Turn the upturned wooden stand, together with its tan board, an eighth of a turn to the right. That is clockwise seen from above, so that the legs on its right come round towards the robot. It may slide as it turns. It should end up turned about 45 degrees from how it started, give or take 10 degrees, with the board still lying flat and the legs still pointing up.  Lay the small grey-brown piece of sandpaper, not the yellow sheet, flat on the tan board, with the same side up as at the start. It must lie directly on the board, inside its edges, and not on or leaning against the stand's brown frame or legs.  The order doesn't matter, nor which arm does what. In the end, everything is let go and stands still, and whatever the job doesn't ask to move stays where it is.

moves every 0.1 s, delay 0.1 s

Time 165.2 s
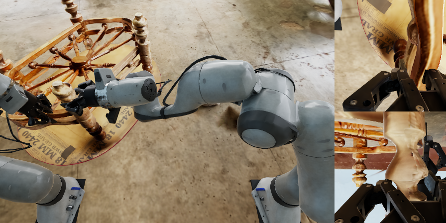C559 R403637345407534514485499401052e559596310 L382665339525597504490498599023e357594216

R498469506501501506490 L499485505
R496470506501501505490 L498485505
R495471505501501505490e503498502 L496486505
R494470505501501505490 L495486505
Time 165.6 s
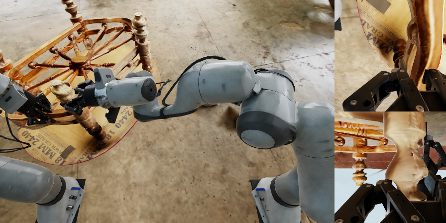C559 R403637345407534514485499401052e559596310 L382664339525597504490498599024e357594216

R492471505501501505490 L492486504502500499490e494504499
R490471505501502505490 L491486504e494504499
R489471505501502505490 L489486504502500499490
R488471504501502505490 L489486504502500499490
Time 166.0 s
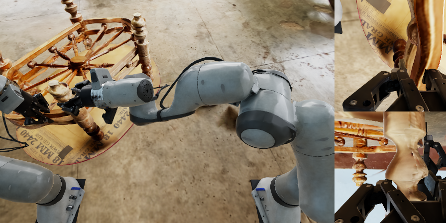C559 R400637344407534515483499401052e558597310 L379664339525597504492498600024e357594215

R488471504501502505490 L488486504502501499490
R487471505501502505490 L487486504
R488471505501502505490 L487487504
R488471505501502505490 L488487504502501499490
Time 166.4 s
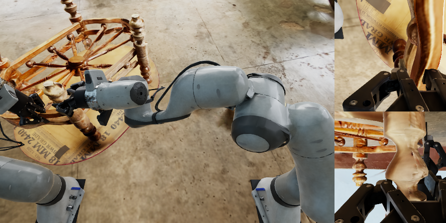C559 R396637344408534518481499402052e555600309 L374664339525597504494498600024e357594215

R488471505501502505490 L488487504
R488471505501502505490 L487487504501501499490
R488472505501502505490 L487487504
R488472505501502505490 L488487504501501500490
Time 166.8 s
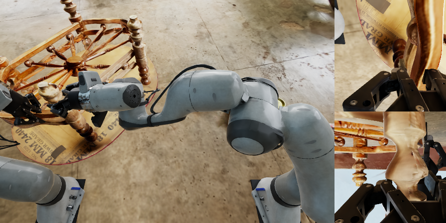C559 R391637343408534520479499402052e553603308 L370664339525597503496498600024e357594216

R488472505501502505490 L488488504
R489472505501502505490 L488488504
R489471506501502505490 L488487505502501499490e494503500
R489471506501502505490 L487487505e493503500
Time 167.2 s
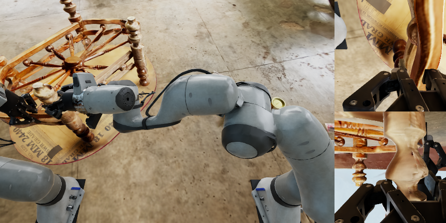C559 R387637342408534522477499403052e550607307 L366664339525597502498498600024e356593217

R488471506501502505490 L487487505502501499490
R489471506502502505490 L487488504
R489471506502502505490 L488488504502500500490
R489471506502502505490 L488487505502501500490
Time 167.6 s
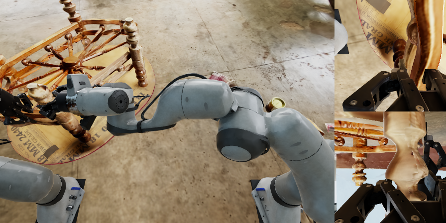C559 R383637342409534524474499403052e547612307 L361664339525597502501498600024e355593217

R489471506501502505490 L487487505
R490471506501502505490 L488487505
R491471506501502505490 L489488504501501499490
R492471506502502505490 L490488504
